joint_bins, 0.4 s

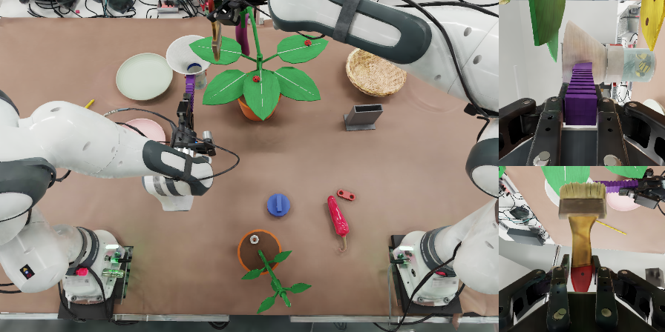R joints 48 16 -2 -84 33 141 123, 513 109 500, 18 72 -67, -98 12 -14, 30. L joints -50 13 -10 -153 123 92 -77, 444 221 226, 100 -4 6, 6 -1 -100, 23. Camera -84 17 1053, 35 1 -94, 0 -100 -1

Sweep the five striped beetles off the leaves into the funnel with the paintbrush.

130 101 127 103 110 118 127 0 128 128 128 128 128 128 128 1
